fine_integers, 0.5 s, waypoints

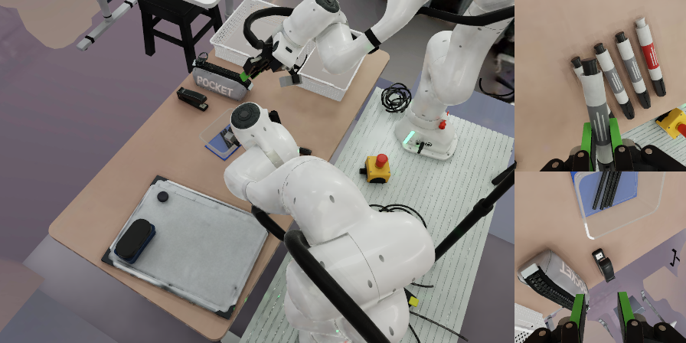R 525 -97 203, 54 24 -81, 27 86 44, 36. L 334 93 106, -8 -33 -94, -10 -94 33, 19. Camera 50 710 1151, 26 -46 -85, -87 -49 0
52550,-9724,20265,5242,25316,4981,3649,33391,9272,10575,27981,-1575,-922,1870

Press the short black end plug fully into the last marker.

52574,-9748,20310,5172,25409,4976,3573,29681,10187,7175,31253,2951,-92,0
